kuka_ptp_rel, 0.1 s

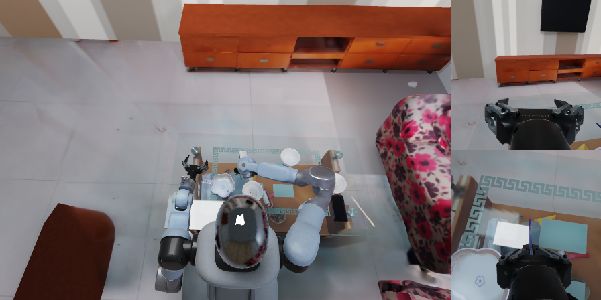R joints 14 61 -71 93 134 -22 62, 504 -43 14, 29 6 -95, 17 -99 0, 7. L joints 74 -80 -31 -116 -9 25 6, 537 205 147, 95 -16 -28, -16 -99 0, 103. Camera -97 42 1384, 48 1 -88, 3 -100 1

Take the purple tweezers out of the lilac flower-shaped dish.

R: PTP_REL {A1 -0.09, A2 0.04, A3 -0.06, A4 -0.14, A5 -0.12, A6 0.00, A7 -0.11}
R: GRIP(0.0)
